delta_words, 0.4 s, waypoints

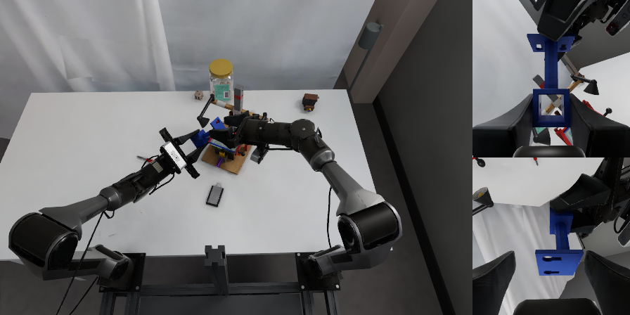R -33 638 463, -89 31 33, -43 -39 -81, 77. L -98 683 454, 73 -1 69, 55 61 -57, 36. Camera 951, 1 87 50, 100 -1 0

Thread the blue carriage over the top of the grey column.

R left 4 up 4 near 1 tipleft 1 open 1 L right 0 tipaway 0 close 36
